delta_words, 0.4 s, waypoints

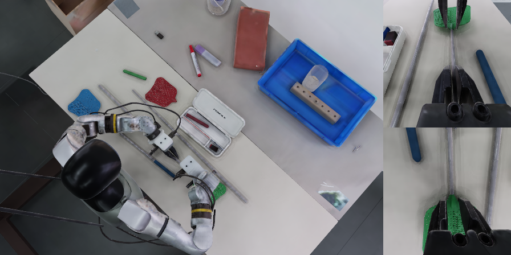R 28 1408 170, -17 97 16, 72 1 69, 17. L -51 1413 247, 63 49 -61, -69 -1 -72, 6. Camera 1431, 1 97 25, 100 -1 0

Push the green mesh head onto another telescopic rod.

R left 9 down 3 away 9 tipaway 0 close 15 L right 12 down 2 near 11 tipaway 1 tipleft 1 close 5
